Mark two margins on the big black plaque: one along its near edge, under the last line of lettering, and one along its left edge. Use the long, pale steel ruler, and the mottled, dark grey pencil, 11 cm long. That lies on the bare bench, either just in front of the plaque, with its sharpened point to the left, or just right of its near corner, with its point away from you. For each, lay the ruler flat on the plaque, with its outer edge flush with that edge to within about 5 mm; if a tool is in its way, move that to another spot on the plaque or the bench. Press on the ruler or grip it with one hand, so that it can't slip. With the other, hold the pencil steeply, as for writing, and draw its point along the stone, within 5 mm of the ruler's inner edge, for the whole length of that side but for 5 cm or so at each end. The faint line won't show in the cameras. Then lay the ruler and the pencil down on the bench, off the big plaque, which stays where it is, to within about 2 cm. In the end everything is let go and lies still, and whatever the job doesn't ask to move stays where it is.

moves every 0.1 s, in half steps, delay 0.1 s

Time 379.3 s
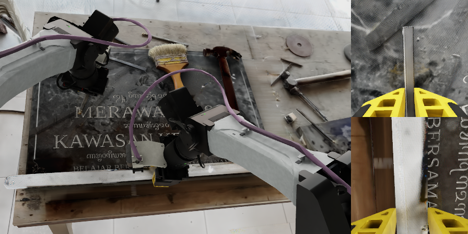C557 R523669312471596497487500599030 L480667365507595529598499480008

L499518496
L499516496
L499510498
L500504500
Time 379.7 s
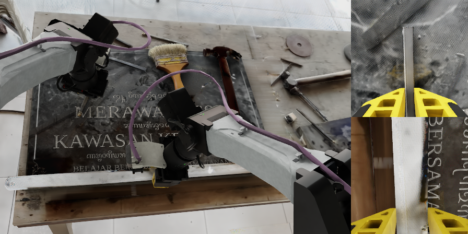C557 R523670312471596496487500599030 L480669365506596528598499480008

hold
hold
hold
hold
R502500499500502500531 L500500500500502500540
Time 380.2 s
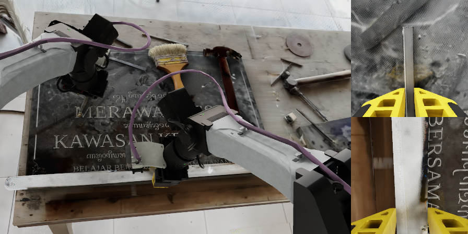C557 R523670312471596496487500599030 L480670365506596529598499480008

R502500499500502500531 L500500500500502500540
R502500499500502500527 L500500500500502500540
L499500498500502500539
L499500498500502500532
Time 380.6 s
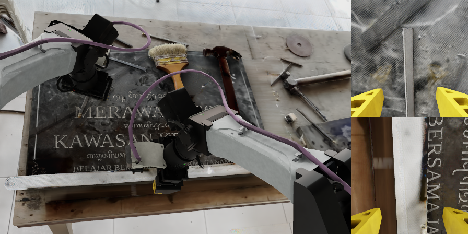C557 R523670312471596496487500599060 L480670365507596529598499480070

L499500498500502500514
hold
hold
hold
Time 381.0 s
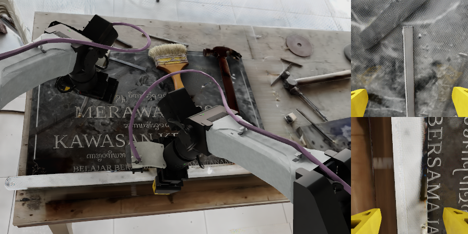C557 R523670312471596496487500599060 L480670364506596529598500480084

L502496499
hold
R501496502 L500494500
R501494502 L500490500
R501486502 L501478498
R500476500 L503468497
R511458503502506499500 L510450485506496500500
R520442507506512500500 L516430475512494499500
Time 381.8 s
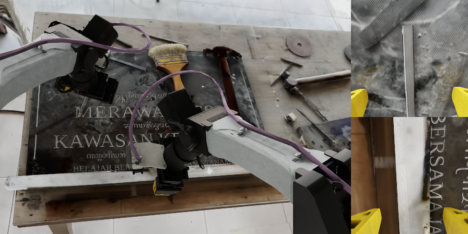C557 R524670311472596495488502599060 L480670364506596528598500479084

R543428515511524501500 L533416454522490498500
R564424522513536501500 L544406439532484498500
R595438522514550498500 L557414429545478496500
R614456515512558497500 L565426427552474494500
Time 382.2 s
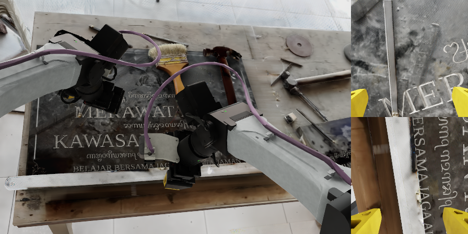C557 R532659315471595507504494600060 L486662352504593536598504480084

R627476511510564497500 L567444424558470493500
R631484517513568501500 L567452426563466489500
R630490523518568504500 L566454429567464486500
R628490528520568507500 L566452429568462484500
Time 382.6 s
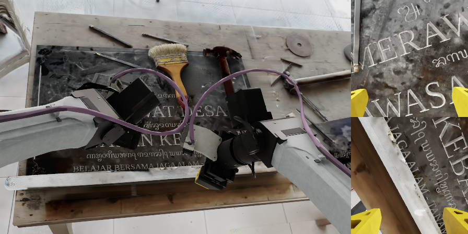C557 R554657315477595520539490591060 L498662333500583556598510485084

R623488535525566510500 L562452432570462481500
R622486538526564514500 L559456433569462479500
R622488540530562519500 L546472440563464479500
R621486540533560522500 L535494447557466483500
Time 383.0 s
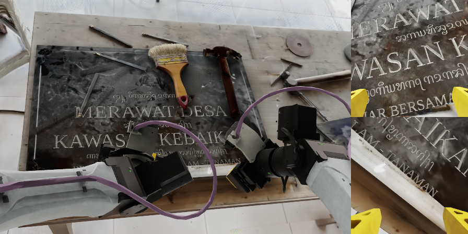C557 R577657318485592537571485568060 L512658317499564577600506496084

R617486541534558526500 L519514464544470488500
R614484546537554529500 L510514477537474490500
R610490547539550531500 L505498495530480490500
R606504546538548533500 L503488503525484491500
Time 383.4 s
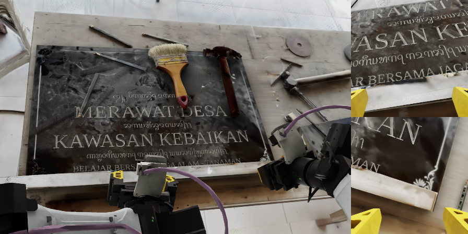C557 R598658321491584553592487537060 L515664309494552585600503505084

R588516543535540530500 L500482508519488493500
R578518543534532526500 L500484508513490494500
R556514541532522518500 L502484508512492497500
R545512538528516513500 L503486505510494497500
